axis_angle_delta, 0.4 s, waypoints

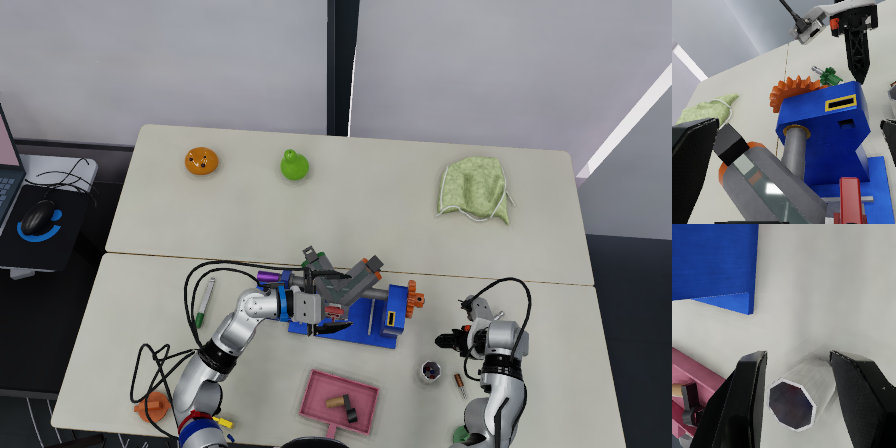R 312 -233 87, 18 52 -83, 1 -85 -53, 33. L 340 -23 239, 19 -95 -24, -88 -6 -47, 81. Camera 39 -18 1109, 47 3 -88, 6 -100 0

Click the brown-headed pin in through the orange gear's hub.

right position: -3.1 -3.1 -2.9; rotation: -0.76 0.42 0.50 35.5; gripper: 3.2
left rotation: 0.73 -0.67 -0.13 0.1; gripper: 8.2
